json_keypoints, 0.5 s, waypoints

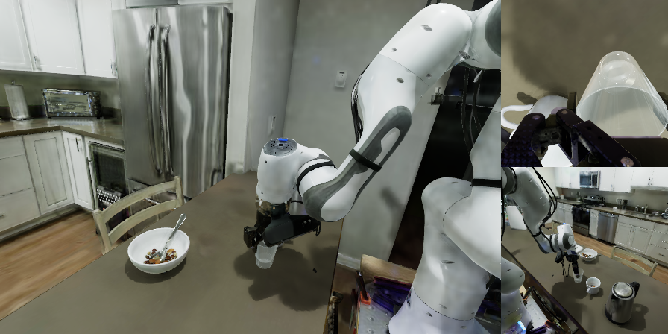R 411 -18 74, 9 -27 -96, 63 76 -15, 76. Camera 228 555 530, 38 -86 -34, -90 -43 8
{"arm": {"points": [400.2, 14.2, 189.4, 380.9, -54.6, 81.8, 441.1, 18.1, 67.0]}}

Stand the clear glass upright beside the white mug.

{"arm": {"points": [403.7, 14.8, 173.2, 399.6, -38.5, 62.2, 435.0, 3.6, 54.6]}}
